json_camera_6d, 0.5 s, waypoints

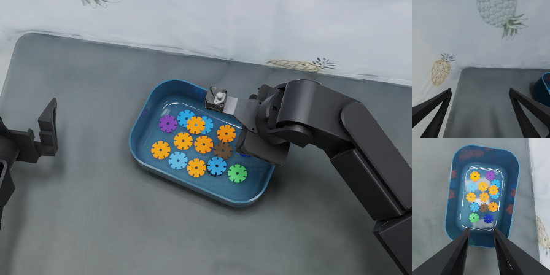R 60 0 966, -37 20 91, 28 -91 32, 40. L -288 -56 990, 16 -75 64, 99 13 -9, 99. Camera 1030, 0 -33 -94
{"right": {"position": [0.060, 0.000, 0.966], "rotation": [-0.885, -0.370, -0.283, 0.277, -0.907, 0.317], "gripper": 0.040}, "left": {"position": [-0.288, -0.056, 0.990], "rotation": [0.022, -0.649, -0.761, 0.987, 0.134, -0.085], "gripper": 0.099}}

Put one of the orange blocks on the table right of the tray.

{"right": {"position": [-0.036, -0.010, 0.973], "rotation": [-0.974, 0.181, -0.134, -0.216, -0.922, 0.322], "gripper": 0.040}, "left": {"position": [-0.289, -0.055, 0.991], "rotation": [0.024, -0.650, -0.759, 0.988, 0.133, -0.083], "gripper": 0.099}}
